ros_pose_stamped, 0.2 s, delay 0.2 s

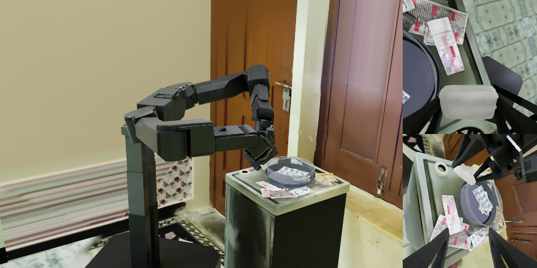R 557 -157 155, 3 82 -57, 66 42 63, 52. L 510 -26 108, -2 -44 -90, -86 -45 24, 61. Base. Camera 792 -1679 804, -28 90 -34, 96 30 0
right_pose: {position: {x: 0.5570, y: -0.1571, z: 0.1547}, orientation: {x: -0.316, y: -0.828, z: -0.438, w: 0.151}}
right_gripper: {position: 0.0519}
left_pose: {position: {x: 0.5097, y: -0.0261, z: 0.1075}, orientation: {x: 0.845, y: -0.485, z: 0.102, w: 0.203}}
left_gripper: {position: 0.0609}
base: {forward: 0.0000, left: 0.0000, turn_left: 0.000}

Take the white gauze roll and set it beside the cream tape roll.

right_pose: {position: {x: 0.5577, y: -0.1643, z: 0.1546}, orientation: {x: -0.315, y: -0.837, z: -0.419, w: 0.154}}
right_gripper: {position: 0.0521}
left_pose: {position: {x: 0.4915, y: -0.0349, z: 0.0984}, orientation: {x: 0.855, y: -0.508, z: 0.038, w: 0.094}}
left_gripper: {position: 0.0558}
